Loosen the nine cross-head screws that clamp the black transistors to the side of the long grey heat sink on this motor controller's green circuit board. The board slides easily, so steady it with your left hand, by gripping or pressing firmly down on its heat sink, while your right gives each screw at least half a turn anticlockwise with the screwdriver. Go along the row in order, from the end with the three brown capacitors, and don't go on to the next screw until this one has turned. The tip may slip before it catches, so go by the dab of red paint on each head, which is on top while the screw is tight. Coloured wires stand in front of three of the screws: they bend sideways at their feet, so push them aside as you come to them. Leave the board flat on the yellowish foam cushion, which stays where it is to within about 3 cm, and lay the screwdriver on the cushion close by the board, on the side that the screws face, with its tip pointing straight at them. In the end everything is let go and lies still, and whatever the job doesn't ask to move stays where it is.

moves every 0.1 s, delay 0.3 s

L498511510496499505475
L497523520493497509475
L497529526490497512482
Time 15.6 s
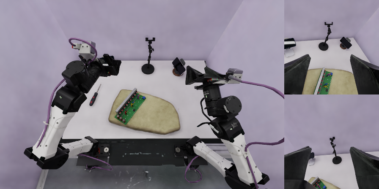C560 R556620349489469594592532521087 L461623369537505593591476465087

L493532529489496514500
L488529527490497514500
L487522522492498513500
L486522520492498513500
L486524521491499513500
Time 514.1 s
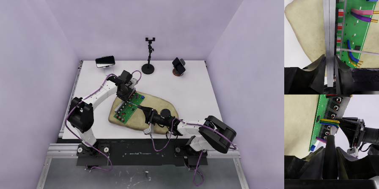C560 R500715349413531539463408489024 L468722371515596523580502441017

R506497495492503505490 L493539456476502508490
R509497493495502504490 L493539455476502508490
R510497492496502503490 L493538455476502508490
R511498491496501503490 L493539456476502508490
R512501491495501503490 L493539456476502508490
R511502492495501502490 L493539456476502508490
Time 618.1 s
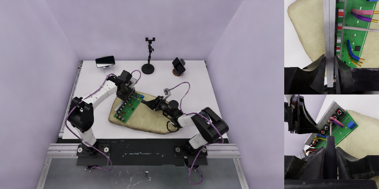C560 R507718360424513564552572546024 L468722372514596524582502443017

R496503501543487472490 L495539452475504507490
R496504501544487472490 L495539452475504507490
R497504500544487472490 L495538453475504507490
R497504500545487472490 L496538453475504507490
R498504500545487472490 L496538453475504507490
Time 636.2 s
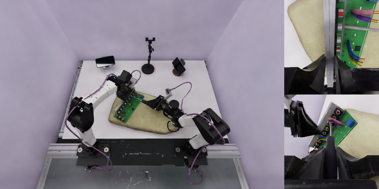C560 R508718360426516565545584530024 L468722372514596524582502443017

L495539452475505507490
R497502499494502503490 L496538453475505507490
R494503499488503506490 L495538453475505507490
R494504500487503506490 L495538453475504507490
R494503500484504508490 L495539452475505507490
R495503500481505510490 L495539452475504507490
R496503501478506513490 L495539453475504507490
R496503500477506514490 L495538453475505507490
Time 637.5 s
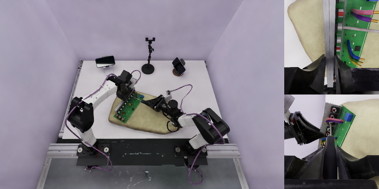C560 R507718360428521567532595504024 L468722372514596524582502443017

R498500498537489476490 L495538453475505507490
R498501498540488474490 L495538453475505507490
R498501498541487474490 L495538453475505507490
R497502499542487473490 L495539453475505507490
R496503500542487473490 L495539452475505507490
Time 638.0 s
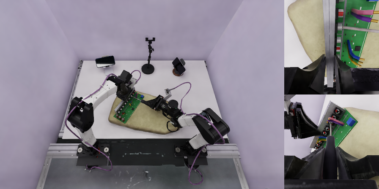C560 R507718360426516565548581535024 L468722372514596524582502443017

R496503500543487473490 L495539452475505507490
R496504500543487473490 L496538453475505507490
R498504499543487473490 L495538453475505507490
R499504498544488473490 L496538453475505507490
R500504498544488473490 L495539452475505508490
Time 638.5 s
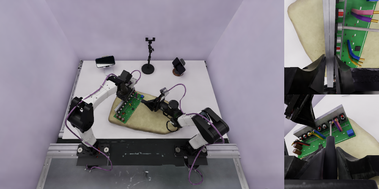C560 R507718361420510559558538572024 L468722372514596524582502443017

R500504498544488473490 L495539452475505507490
R501505498544488473490 L495539452475505507490
R501505499544488473490 L495539452475505507490
R501505499544488473490 L496538453475505507490
R501505499544489473490 L496538453475505507490
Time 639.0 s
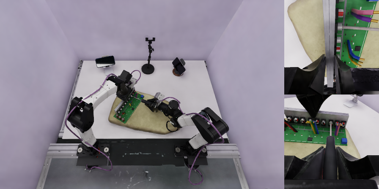C560 R508717361414508550548483586024 L468722372514596524582502443017

R502504499544489473490 L496538453475505507490
R502504499544489473490 L495539452475505507490
R503504499544489473490 L495539452475505508490
R502503500544488473490 L495539452475505507490
R502502501533492480490 L495539453475505507490
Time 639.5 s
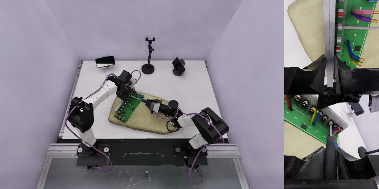C560 R508717362409512540522433570024 L468722372514596524582502443017

R500502501521495487490 L495539452475505507490
R498502502511497493490 L496538453475505507490
R498501503506499496490 L496538453475505507490
R500500500500500500490 L496538453475505507490
R500500500500500500490 L495539452475505507490
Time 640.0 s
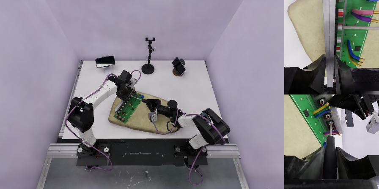C560 R508717362408518536499410543024 L468722372514596524582502443017

L495539452475505507490
L495539452475505508490
L496538453475505507490
L496538453475505507490
L495539452475505507490
L495540452475505508490
L495539452475505508490
L496538453475505507490
L495539452475505507490
L495539452475505508490
R501498498495502502490 L495539452475505507490
R503497496491504504490 L496538453475505507490
R503496496490504505490 L495539452475505507490
R500500500500500500490 L496538453475505507490
R500500500500500500490 L495539452475505508490
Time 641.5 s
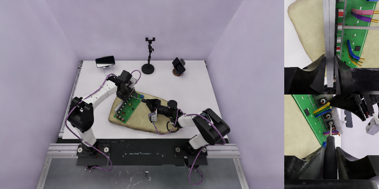C560 R507717362408518536500410544024 L468722372514596524582502443017

L495539453475505507490
L495539452475505508490
R502499499495501503490 L495539452475505508490
R505497497490503505490 L495539453475505507490
R505497497491503505490 L495539452475505508490
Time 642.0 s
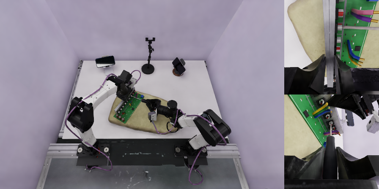C560 R507716361409518537502412547024 L468722372514596524582502443017

R506497495492502505490 L495539452475505508490
R507498493494501504490 L495539453475505507490
R509497492495501504490 L495539452475505508490
R512497491495501503490 L495539452475505508490
R513497490495500503490 L495539453475505507490
R510500490496500502490 L495539452475505508490
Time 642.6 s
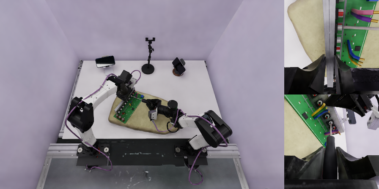C560 R508716361409517538507416554024 L468722372514596524582502443017

R510510488493499501490 L495539452475505508490
R511519486490499500490 L495539453475505507490
R512519485489499500490 L495539452475505508490
R513515485490499501490 L495539452475505508490
R512513485490499501490 L495539453475505507490
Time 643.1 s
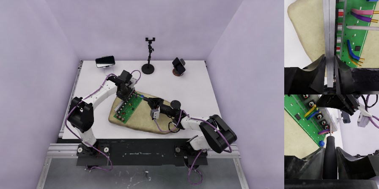C560 R511712361410513541512416553024 L468722372514596524582502443017

R512516485489499500490 L495539452475505508490
R511518484488499500490 L495539452475505508490
R511520484488498500490 L495539453475505507490
R512521484487498500490 L495539452475505508490
R512522484487499500490 L495539452475505508490
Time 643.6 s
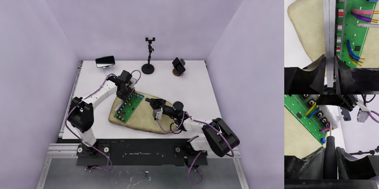C560 R514710359410511542516418555024 L468722372514596524582502443017

R512521483487499500490 L495539453475505507490
R511520483488498500490 L495539452475505508490
R510520488487499500490 L495539452475505508490
R509520492487499500490 L495539453475505507490
R508521494486499501490 L495539452475505508490
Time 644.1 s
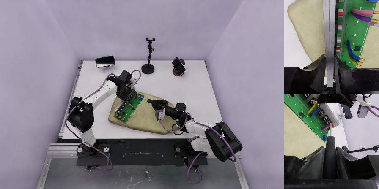C560 R518711357410511543519421559024 L468722372514596524582502443017

R507520496486499502490 L495539452475505508490
R507519497486498502490 L495539453475505507490
R505518498487498502490 L495539452475505508490
R505514499488498503490 L495539452475505508490
R504510500489498504490 L495539453475505507490
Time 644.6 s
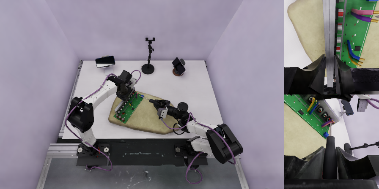C560 R521713358411512544522427564024 L468722372514596524582502443017

R503507501490498504490 L495539452475505508490
R502505502491498504490 L495539452475505508490
R502504502491498504490 L495539453475505507490
R503505502491499504490 L495539452475505508490
R504506503490499504490 L495539452475505508490
